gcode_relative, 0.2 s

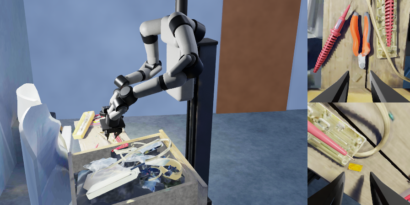R 359 -134 36, 14 11 -98, 63 -78 0, 38. L 454 178 127, 1 -38 -92, -100 -1 0, 32. Base. Camera 819 1618 831, -35 -87 -34, -93 37 0

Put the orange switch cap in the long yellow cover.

T1 G91 G1 X0.6 Y1.4 Z-5.4 A0.2 B-0.1 C0.2 S39.0
T2 G91 G1 X0.0 Y0.0 Z0.0 A0.0 B0.0 C0.0 S32.7
